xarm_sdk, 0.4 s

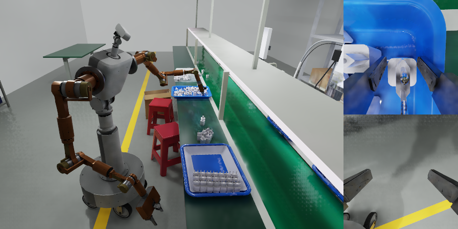R 605 -443 -189, 49 -2 -87, -1 -100 1, 84. L 603 921 39, 36 10 -93, 28 -96 0, 43. Base. Head 48 45. Camera 921 -1167 857, -28 85 -45, 95 31 0
right.set_servo_cartesian([605.0, -443.3, -189.4, 179.3, -29.6, -0.4])
right.set_gripper_position(848)
left.set_servo_cartesian([602.9, 921.1, 39.0, 179.9, -21.8, 16.2])
left.set_gripper_position(435)
base.move(0.0, 0.0, 0.0)
head.move(47.9, 45.0)

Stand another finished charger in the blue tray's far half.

right.set_servo_cartesian([604.8, -443.2, -189.6, 179.3, -29.6, -0.4])
left.set_servo_cartesian([607.9, 903.9, 93.0, 179.9, -22.0, 12.3])
left.set_gripper_position(427)
head.move(48.0, 45.1)
